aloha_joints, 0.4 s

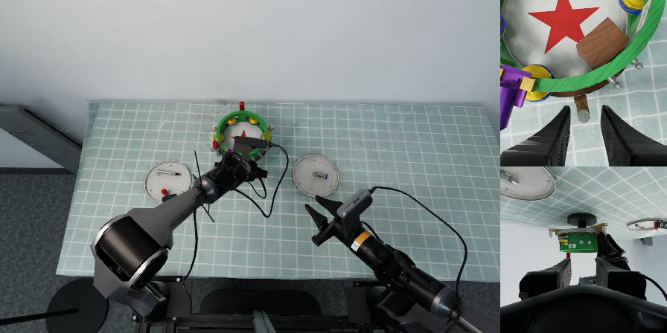R joints 39 57 -12 2 -18 -2, 223 -109 169, 69 59 -40, -65 76 0, 29. L joints -40 102 -65 15 36 -40, 348 76 91, 41 -7 -91, -17 -99 0, 29. Camera 36 50 851, 39 1 -92, 2 -100 0
[-0.690, 1.784, -1.142, 0.270, 0.620, -0.702, 0.29, 0.686, 1.001, -0.209, 0.034, -0.310, -0.035, 0.30]

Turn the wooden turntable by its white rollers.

[-0.693, 1.808, -1.116, 0.293, 0.584, -0.736, 0.30, 0.686, 1.001, -0.209, 0.034, -0.310, -0.035, 0.30]
